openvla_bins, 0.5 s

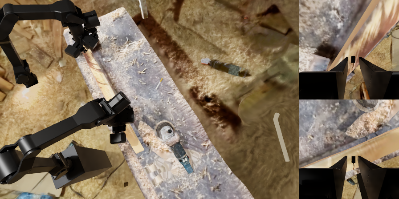R -115 104 775, 27 27 92, 11 94 -31, 22. L -333 -259 899, -8 34 94, -45 83 -34, 22. Camera 860, 0 -32 -95

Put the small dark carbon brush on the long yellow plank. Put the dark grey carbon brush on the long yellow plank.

145 128 106 139 142 156 185 146 131 110 130 140 114 88
